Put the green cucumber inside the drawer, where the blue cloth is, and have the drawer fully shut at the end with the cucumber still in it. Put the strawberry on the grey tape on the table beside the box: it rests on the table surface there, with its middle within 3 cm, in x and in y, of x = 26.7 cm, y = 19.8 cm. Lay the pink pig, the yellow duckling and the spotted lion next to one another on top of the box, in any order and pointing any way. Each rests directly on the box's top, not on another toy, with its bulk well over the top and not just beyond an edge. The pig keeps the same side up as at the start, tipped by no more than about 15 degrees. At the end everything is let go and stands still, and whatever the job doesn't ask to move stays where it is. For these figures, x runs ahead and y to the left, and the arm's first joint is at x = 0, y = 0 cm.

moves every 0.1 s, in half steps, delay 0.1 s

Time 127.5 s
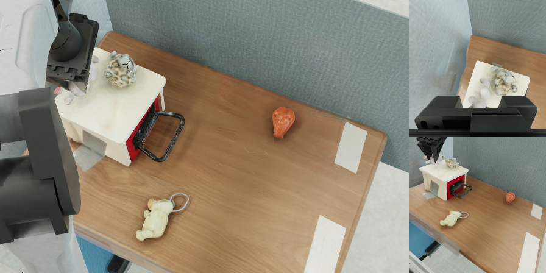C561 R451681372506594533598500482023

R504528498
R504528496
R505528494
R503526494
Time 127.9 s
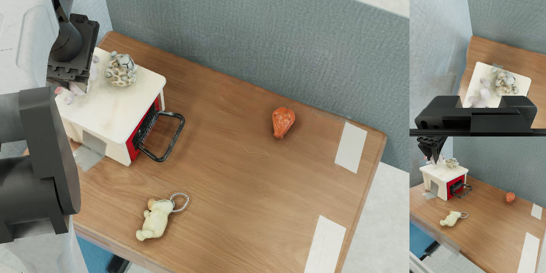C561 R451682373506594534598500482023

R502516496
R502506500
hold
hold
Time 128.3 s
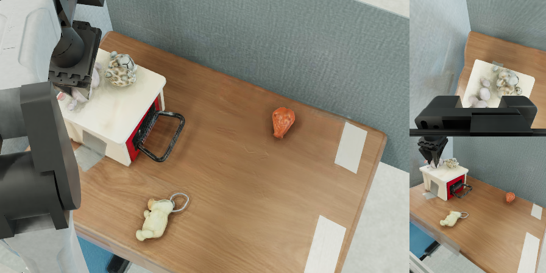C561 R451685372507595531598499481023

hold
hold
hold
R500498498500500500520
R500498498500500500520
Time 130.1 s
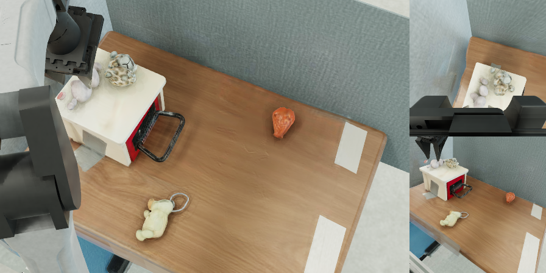C561 R451677373507594533598499481042

R563486376496506500500
R573516355496506500500
R575540355498504500500
R571548373504500502500
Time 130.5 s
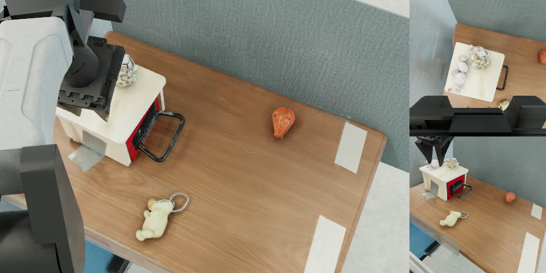C561 R462676352510595528597497474042

R567550392510498503500
R564552402514498503500
R552546421514494501500
R543540438512492501500
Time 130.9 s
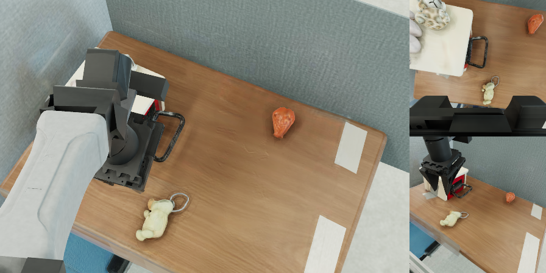C561 R475686328512596526595497468042

R528526465512490501500
R520518480510488501500
R511508495510488501500
R506504501508490501500
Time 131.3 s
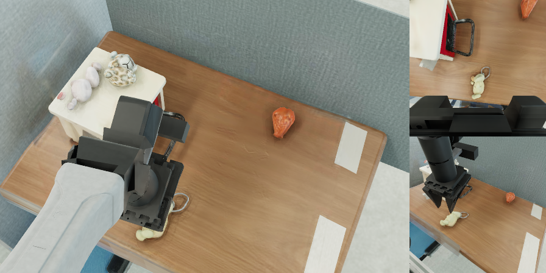C561 R480692318512595527594498467042

R501500506508490501500
R499498508506492501500
R499496510506492503500
R497496508506494503500
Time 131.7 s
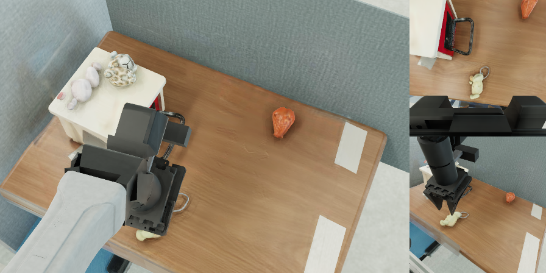C561 R481693317512595529595498468042

R497496508504494502500
R497496508504494500500
R497496508504494500500
R497496506
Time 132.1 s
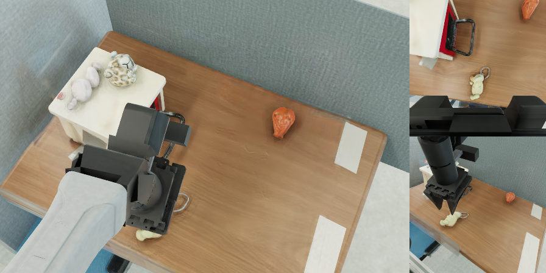C561 R481693318511595530595499470042

R498496504
hold
hold
hold
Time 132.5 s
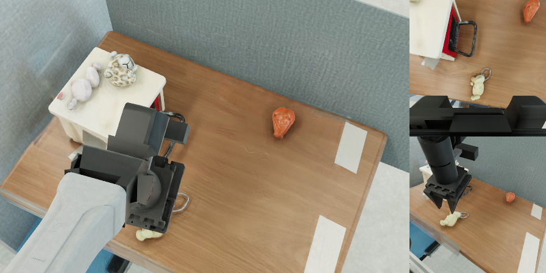C561 R481692318510594531596499471042

R503518508500502500520
R504534517500502500520
R506562523498502500511
R505580527
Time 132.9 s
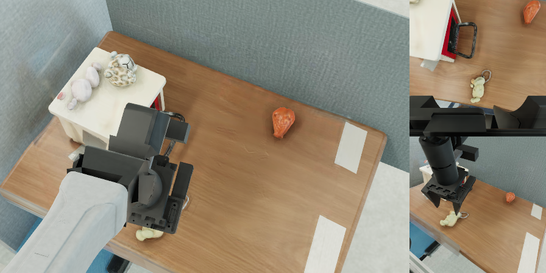C561 R481695320510594532596499471064

R506574523
R506560523
R506540523508502497500
R506532519506502499500
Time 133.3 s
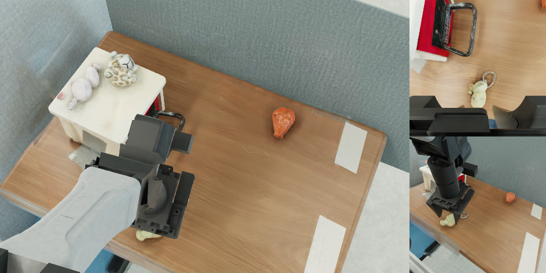C561 R481706321509595529596499471062

R503524512
R501520506
R500514502
R498512500
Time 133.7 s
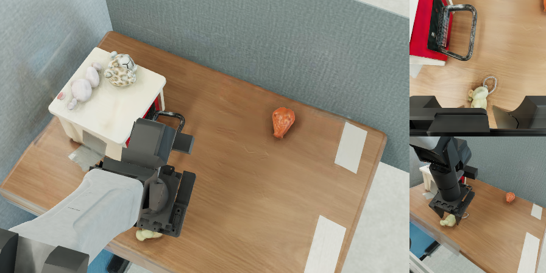C561 R482709323510594531596499471062

R498510498
R498510496
R497510494
R497510492
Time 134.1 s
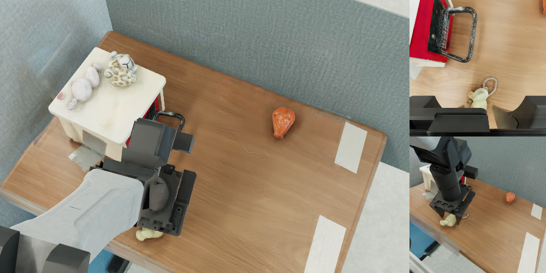C561 R482709323510594532596499471062

R497508492
R498504496
hold
hold
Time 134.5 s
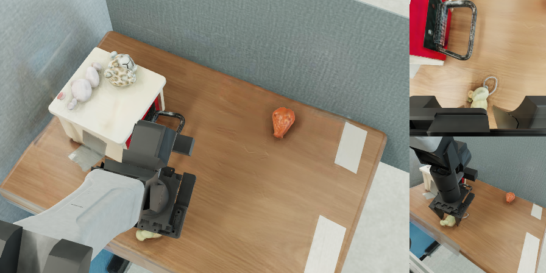C561 R482710322510595531596499471062

hold
hold
R500498500502500498495
R500498500502500498495
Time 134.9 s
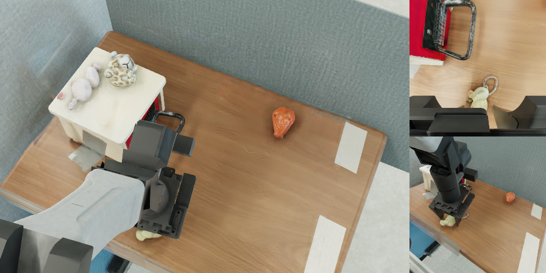C561 R482710322510595530596500470061

R500498500500500498490
R502498500502500498490
R502498502502500498490
R502498502502500500490
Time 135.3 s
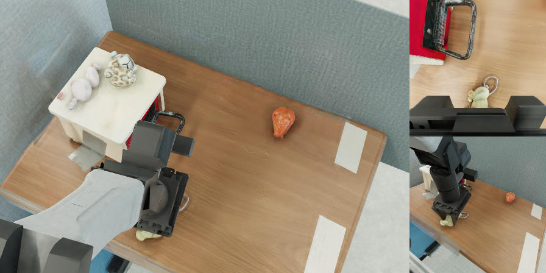C561 R481710322510595530596500470042

R502498502502500500490
R500498502500500500490
R502498500500500500490
R502500500500500500490
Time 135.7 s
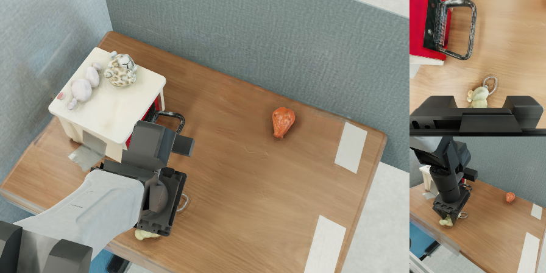C561 R482710322510595531596500470028

R500500500500500500490
R500500500500500500495
R500500500500500500495
R502500500500500500495
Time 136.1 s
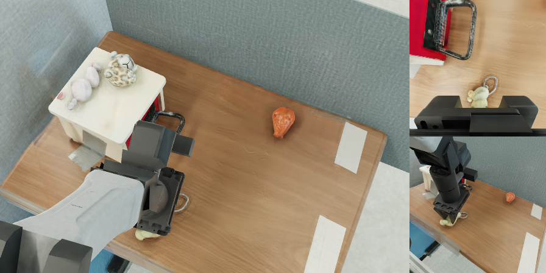C561 R482710322510595531596500470023

R500500500500500500505
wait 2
R500482500
R500462502
R498422504
R497388510500502500500
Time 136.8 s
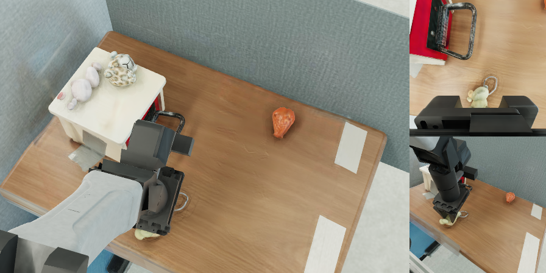C561 R482708322510594532596500470023

R488364521498506500500
R475356524492510503500
R460374536485518505500
R453394547481526504500
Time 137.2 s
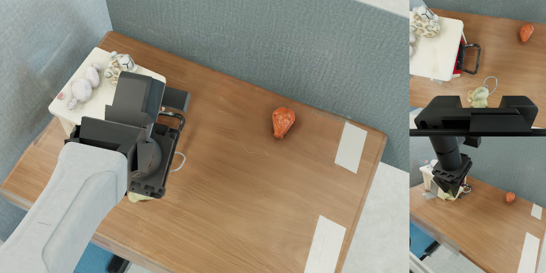C561 R480684332511591539595501470023

R443438567479534504500
R437468580479540504500
R443502585482544502500
R449522589486544501500
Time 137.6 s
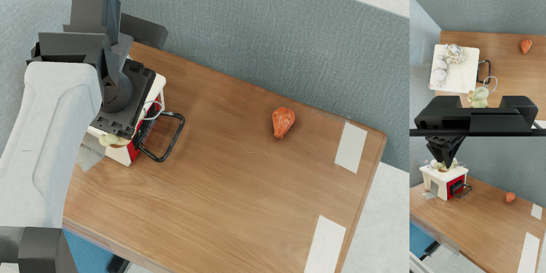C561 R470672348513593535592502460023

R462538573490540499500
R470546561492534497500
R482544538494526497500
R491540531498518498500
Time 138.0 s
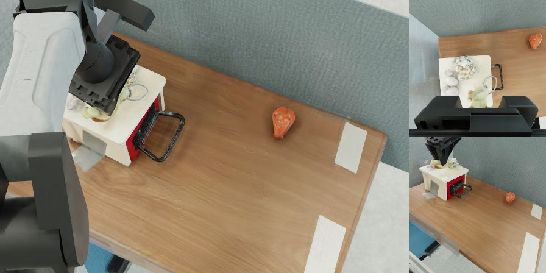C561 R463678360518595527584500446023

R498534522500512498500
R500530518502508496500
R501530512
R500532504
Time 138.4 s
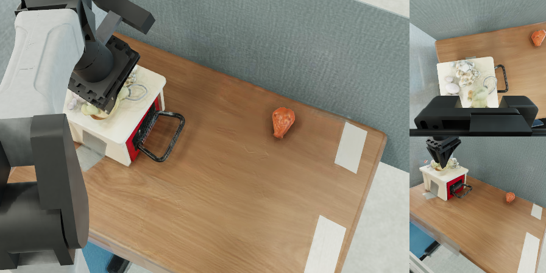C561 R463681363519594527581500441023

R500528502
R500524500
R500520500
R500520500
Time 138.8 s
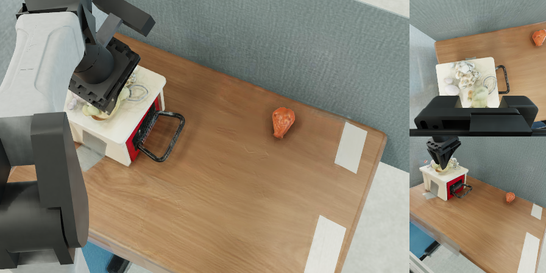C561 R462682363520594528581501441023

R500520498
R500520498
R500516498
R500510498
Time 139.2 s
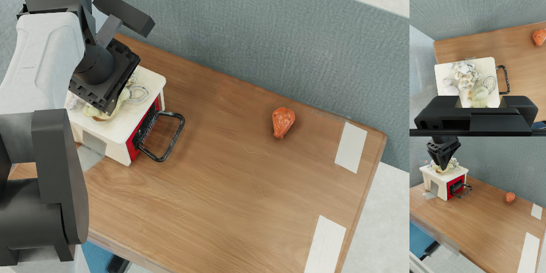C561 R462684363520594526580499441023

hold
hold
hold
R500500500500500500521
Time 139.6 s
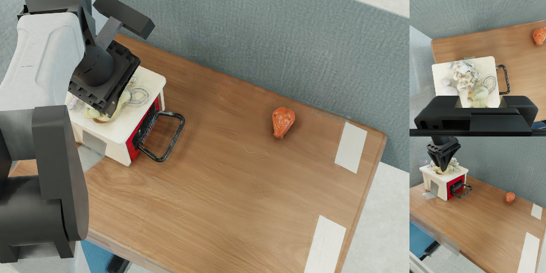C561 R463685363521594526580498440023

R500500498500500502521
R498500500500500502515
hold
hold
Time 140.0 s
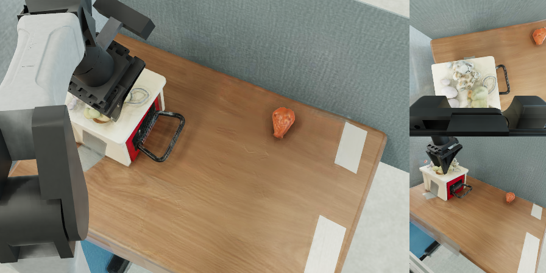C561 R463685363521594525580498440045

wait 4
R500480500
R500462500
R503436492502498500500
R505418486
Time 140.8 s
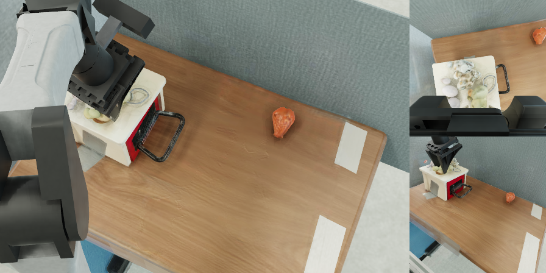C561 R462683363521595525580498440044

R541420476509494493500
R572422467515490489500
R620448470522486484500
R651478477526482481500
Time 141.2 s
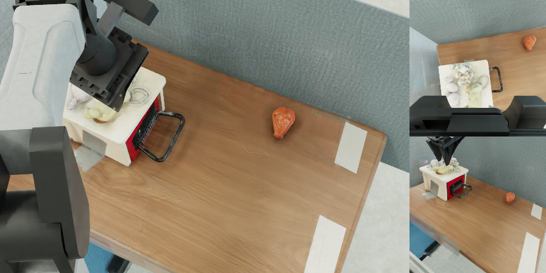C561 R468674361522593530581500442044

R661512494528476479500
R658526512533470477500
R652528528536466478500
R651524540543466476500
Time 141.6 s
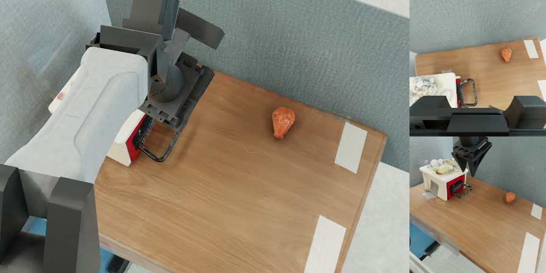C561 R493680355527589537583499444044

R648518545545466474500
R642518549545466474500
R620520546536468478500
R600522542530472479500
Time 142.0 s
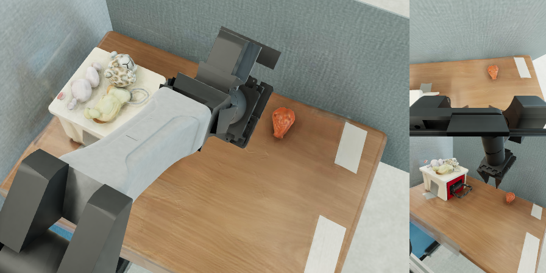C561 R516687356529579553587502451044

R571512535524476482500
R551504529522480486500
R536496524515484488500
R526496517511488491500
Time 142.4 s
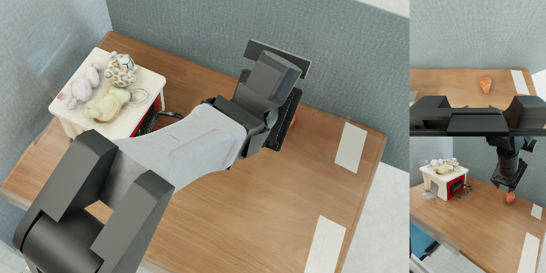C561 R527692359528572564591502458044

R515498510507490493500
R510498505505494494500
R508496503503496494500
R506498499
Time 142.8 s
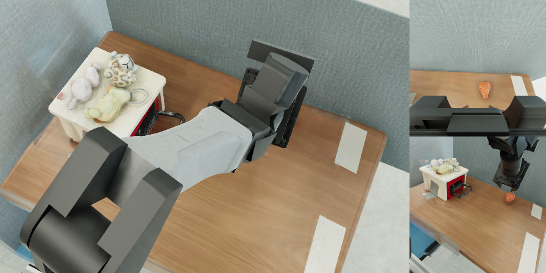C561 R529691361527569567592502461044

R506500499
R506500497
R504500496
R504500498
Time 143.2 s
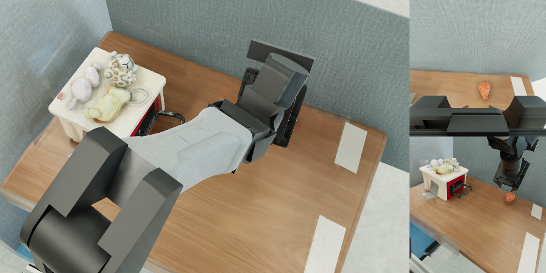C561 R530691361527569567593501462044

hold
hold
hold
R512506515500500500522
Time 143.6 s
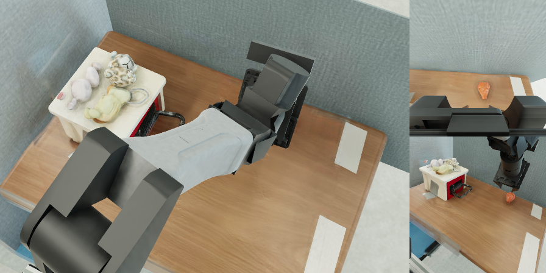C561 R530691361527569567593500463044

R523514531500498502522
R545528555500498500512
R559532574502496498500
R555532570504496496500
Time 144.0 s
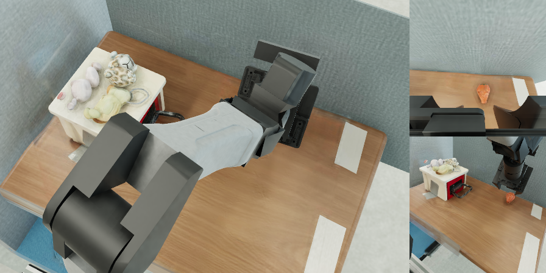C561 R533697365525570566593501463066

R542530557506496497500
R525532533504498496500
R516534522
R512526515504500496500
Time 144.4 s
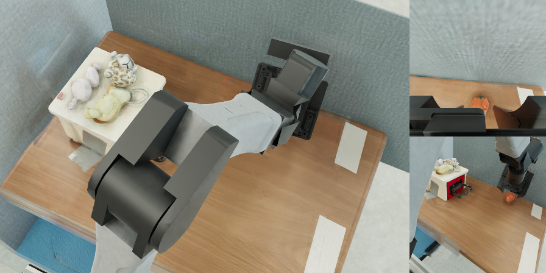C561 R538705372524571567594501465066

R511522513504500496500
R507516509
R503516506
R500514502
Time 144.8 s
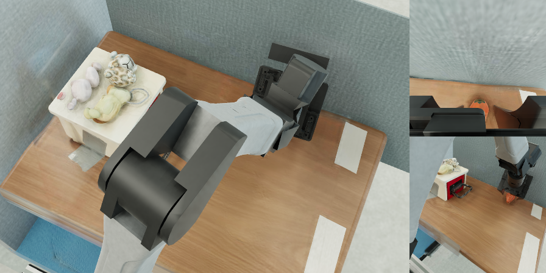C561 R540708373525569568594500465066

R498512500
R498510500
R498508500
R498508500
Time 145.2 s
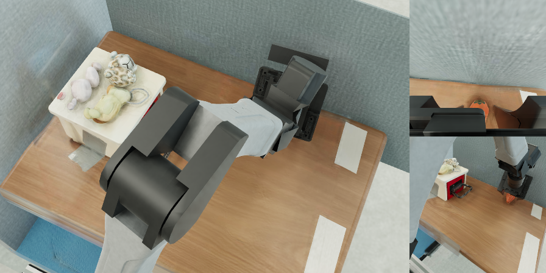C561 R540708373526568568594500465066

R498510500
R498508500
R498506500
hold
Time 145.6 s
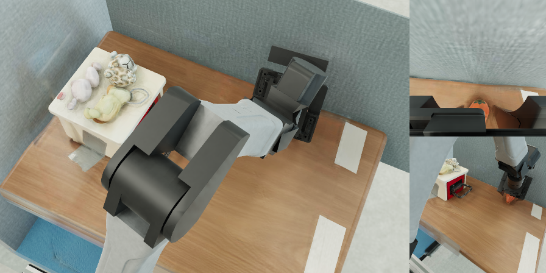C561 R540710373525569568594500465066

hold
hold
R500498500502500500495
R500498500502500500495
R500498500502500500490
